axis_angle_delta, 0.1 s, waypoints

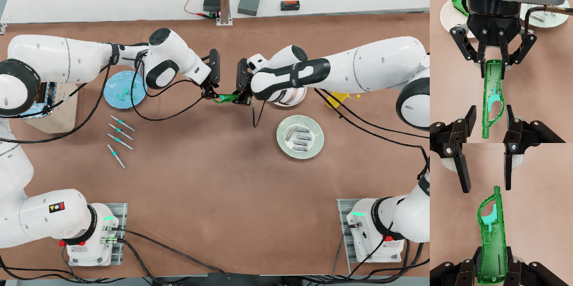R 496 -34 80, 5 53 -85, 100 -10 0, 37. L 496 49 137, -1 -47 -89, -100 2 0, 46. Camera -40 44 1050, 33 1 -95, -2 -100 -2

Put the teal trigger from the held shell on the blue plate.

right position: 0.0 0.0 0.0; rotation: -0.07 0.63 0.78 0.3; gripper: 0.0
left position: 0.0 -2.1 -2.7; rotation: -0.33 0.13 -0.94 0.4; gripper: 4.6
